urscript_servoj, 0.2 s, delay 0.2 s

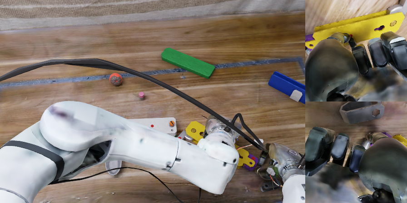R joints -81 -30 -6 -141 -61 -56 35, 376 -311 7, 24 23 -94, -70 71 -1, 0, tips -3 -155 237, -5 -159 236, 5 -144 145, 30 -140 147, 46 -147 132. L joints -29 -6 115 -92 -33 66 15, 434 -233 24, 0 -1 -100, 98 -20 1, 0, tips -39 160 225, -40 168 225, -22 150 141, 1 149 140, 15 160 128. Camera 29 42 881, 57 -9 -82, -15 -99 0
servoj([-1.4149, -0.5235, -0.0988, -2.4616, -1.0596, -0.9774, 0.6046]) # right
rq_move(255) # right
set_thumb([-0.003, -0.155, 0.237]) # right
set_index([-0.005, -0.159, 0.236]) # right
set_middle([0.005, -0.144, 0.145]) # right
set_ring([0.030, -0.140, 0.147]) # right
set_little([0.046, -0.147, 0.132]) # right
servoj([-0.4991, -0.0978, 2.0035, -1.6001, -0.5730, 1.1487, 0.2661]) # left
rq_move(255) # left
set_thumb([-0.039, 0.160, 0.225]) # left
set_index([-0.040, 0.168, 0.225]) # left
set_middle([-0.022, 0.150, 0.141]) # left
set_ring([0.001, 0.149, 0.140]) # left
set_little([0.015, 0.160, 0.128]) # left

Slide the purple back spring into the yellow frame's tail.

servoj([-1.3912, -0.5292, -0.1242, -2.4658, -1.0797, -0.9946, 0.6277]) # right
servoj([-0.4995, -0.0973, 2.0039, -1.6004, -0.5745, 1.1444, 0.2618]) # left
